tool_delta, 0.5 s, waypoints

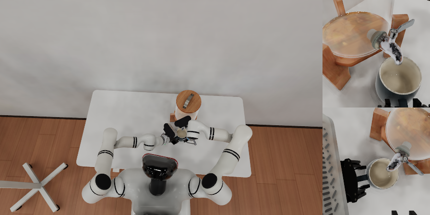R 159 1178 310, 8 99 15, 92 -13 37, 24. L 71 1281 347, 48 82 32, 55 0 -83, 44. Camera 1354, -2 91 41, 100 2 0

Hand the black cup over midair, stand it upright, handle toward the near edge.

R498500500500499500512 L499501502500500500456
